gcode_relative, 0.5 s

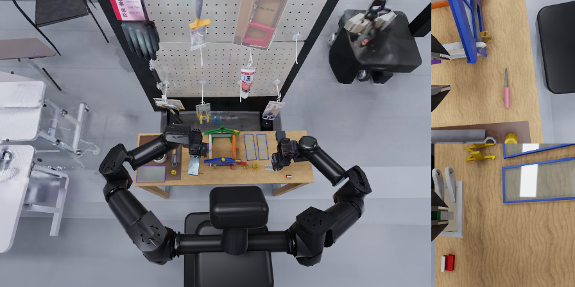R 323 -281 149, -20 -1 -98, -2 -100 1, 10. L 384 118 233, 3 -3 -100, 12 99 -2, 31. Camera 63 48 1354, 32 -1 -95, -3 -100 0

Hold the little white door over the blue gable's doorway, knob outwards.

T1 G91 G1 X-5.0 Y52.3 Z30.1 A-0.4 B-16.4 C0.2 S0.0
T2 G91 G1 X-12.4 Y20.1 Z2.5 A-3.4 B-4.1 C-18.1 S24.9
